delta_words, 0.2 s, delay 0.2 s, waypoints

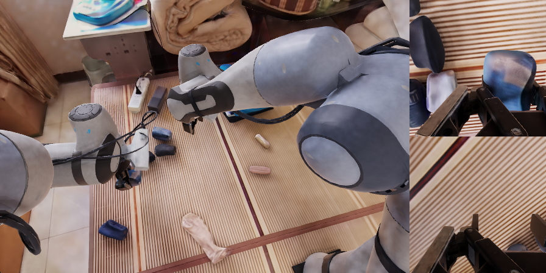R -33 691 522, 0 100 2, -47 1 -88, 67. L -260 707 304, 0 100 -3, 17 -3 -98, 48. Camera 794, 0 83 56, 100 0 0

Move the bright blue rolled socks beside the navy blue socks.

R left 83 down 5 away 9 tipnear 1 ccw 7 open 1 L right 7 down 7 near 67 tipaway 1 cw 1 close 40
